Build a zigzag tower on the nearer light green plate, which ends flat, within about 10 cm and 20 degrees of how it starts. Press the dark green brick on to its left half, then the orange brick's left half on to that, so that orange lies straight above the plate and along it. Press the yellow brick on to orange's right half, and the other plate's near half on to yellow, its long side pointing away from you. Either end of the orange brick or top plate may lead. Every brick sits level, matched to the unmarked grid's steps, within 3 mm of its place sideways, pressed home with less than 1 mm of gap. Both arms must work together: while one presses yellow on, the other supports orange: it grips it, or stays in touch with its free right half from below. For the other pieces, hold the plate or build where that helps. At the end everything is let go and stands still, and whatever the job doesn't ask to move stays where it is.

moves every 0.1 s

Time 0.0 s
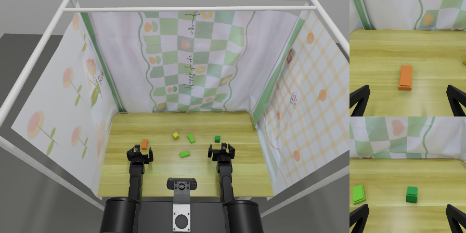C557 R562776385503532595600499498099e572777265 L448783385501540592600498500099e436777265

Re514497502
Re529493506
R497499500e539490509
R497498500e537489511
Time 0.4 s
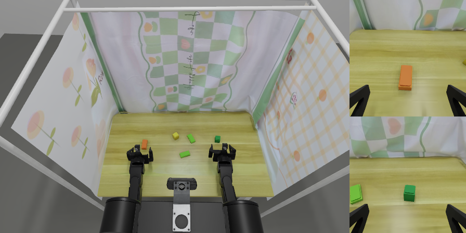C557 R564777385505533594600499495099e581775266 L448783385501540592600498500099e436777265

R496497502e534488514
R496496502e534486516
R497498501e534485516
hold
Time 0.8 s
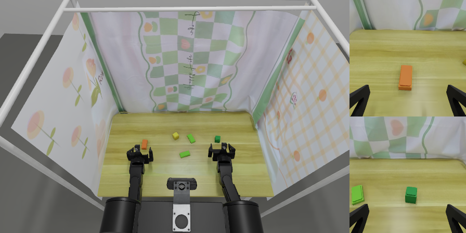C557 R563776386503532595600498498099e591771270 L448783385501540592600498500099e436777265

hold
hold
hold
hold
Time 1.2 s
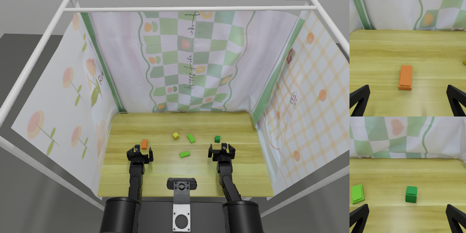C557 R563776385503532595600498497099e593770271 L448783385501540592600498500099e436777265

hold
hold
hold
hold
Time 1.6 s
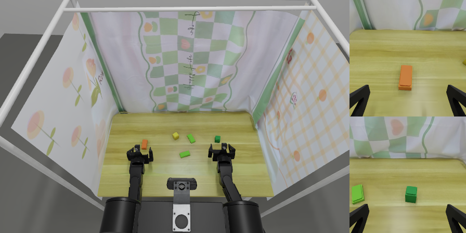C557 R563776385503532595600499497099e594770272 L448783385501540592600498500099e436777265

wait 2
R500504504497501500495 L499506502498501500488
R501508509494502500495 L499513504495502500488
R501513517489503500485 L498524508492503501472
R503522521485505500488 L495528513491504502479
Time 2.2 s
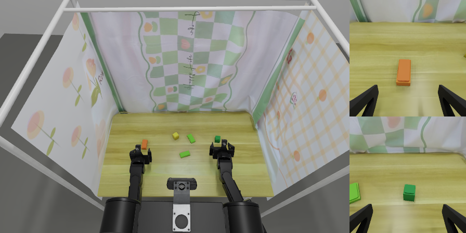C557 R564778389506542591600498495085e594770277 L448789386503546589600498497070e436777266

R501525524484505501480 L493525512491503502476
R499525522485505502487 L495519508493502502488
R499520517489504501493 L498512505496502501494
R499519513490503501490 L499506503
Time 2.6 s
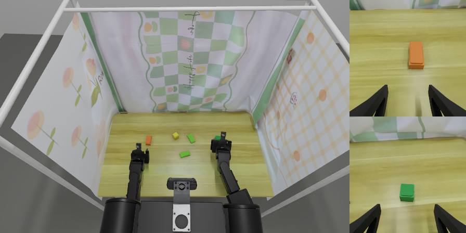C557 R565784397510557582599499489066e591770288 L447795388505553585600499495052e434777271

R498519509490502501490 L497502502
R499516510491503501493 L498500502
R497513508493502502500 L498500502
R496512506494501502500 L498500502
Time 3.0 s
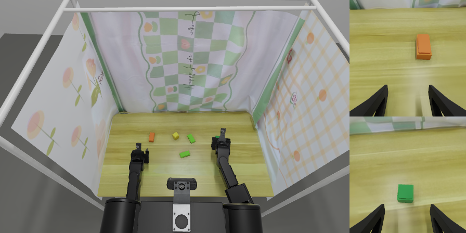C557 R566787401511564576599499486058e589769294 L447796388505553585600499495052e433777271

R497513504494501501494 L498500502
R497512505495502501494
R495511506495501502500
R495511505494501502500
